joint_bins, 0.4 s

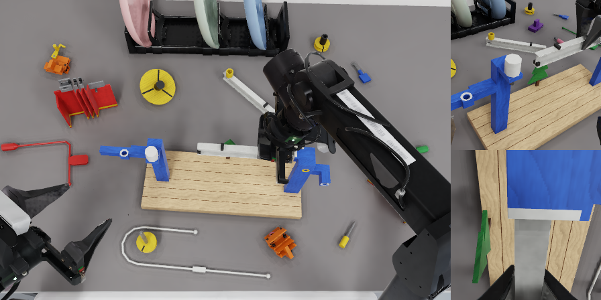R joints 27 102 95 -71 -16 121, 314 -89 155, 2 28 -96, -100 4 -1, 13. L joints -8 22 46 -48 31 7, 167 189 273, 70 -60 -38, -61 -78 11, 86. Camera -5 9 853, 42 -4 -91, 0 -100 4

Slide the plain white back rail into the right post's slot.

120 123 123 126 127 120 0 128 128 128 128 128 128 255
